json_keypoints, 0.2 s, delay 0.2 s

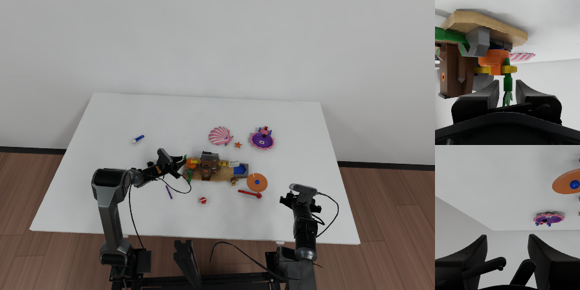R 221 -359 174, 74 -23 -63, 27 96 -4, 51. L 426 124 84, 62 -71 -34, 76 65 1, 20. Camera -156 -22 1053, 57 -2 -82, 1 -100 3
{"right": {"points": [132.3, -331.4, 249.3, 211.9, -393.5, 175.4, 230.8, -325.3, 172.4]}, "left": {"points": [352.3, 209.2, 124.7, 441.4, 137.1, 83.8, 410.8, 110.8, 83.5]}}

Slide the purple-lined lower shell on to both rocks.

{"right": {"points": [265.7, -322.4, 253.4, 325.5, -390.9, 159.4, 345.6, -288.7, 155.5]}, "left": {"points": [268.3, 242.6, 179.1, 370.5, 209.7, 121.7, 348.8, 176.4, 116.2]}}
